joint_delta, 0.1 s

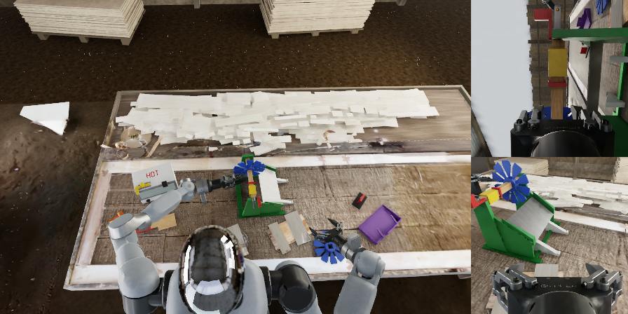R joints -108 65 86 113 16 -26 -67, 300 -456 204, 76 33 -56, 39 -92 -2, 102. L joints 21 -59 47 -67 48 -34 -28, 541 -125 210, 19 -98 2, 0 -2 -100, 47. Camera -109 -34 1412, 54 -3 -84, -4 -100 2

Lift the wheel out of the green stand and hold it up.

L493464503521495509515501
